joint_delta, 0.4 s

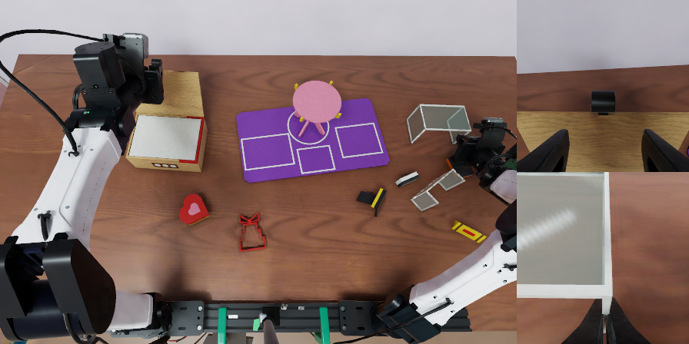R joints -41 129 69 19 -34 -23, 450 -530 40, 84 -1 -54, -3 -100 -2, 3. L joints 3 95 74 -10 8 5, 500 266 251, 85 -7 -52, -8 -100 -1, 45. Camera 67 36 793, 35 -1 -94, 0 -100 1

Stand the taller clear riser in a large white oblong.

R498475505496488497497 L500500500500500500501
